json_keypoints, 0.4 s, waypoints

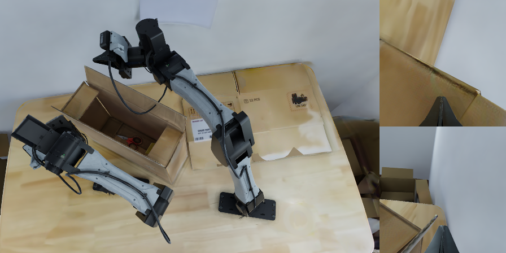R 291 287 361, -17 98 -12, 96 19 20, 0. L 106 357 277, 53 45 -72, 49 53 69, 0. Camera -99 -40 970, 36 6 -93, 16 -99 0
{"right": {"points": [311.3, 169.8, 375.6, 281.8, 285.3, 359.0, 301.0, 289.1, 363.1]}, "left": {"points": [42.6, 302.7, 363.5, 111.1, 362.3, 284.3, 101.2, 351.8, 270.4]}}

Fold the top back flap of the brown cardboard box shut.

{"right": {"points": [322.3, 178.3, 332.3, 279.1, 289.6, 316.6, 298.0, 295.5, 319.3]}, "left": {"points": [42.5, 302.7, 363.5, 110.9, 362.2, 284.3, 101.1, 351.7, 270.4]}}
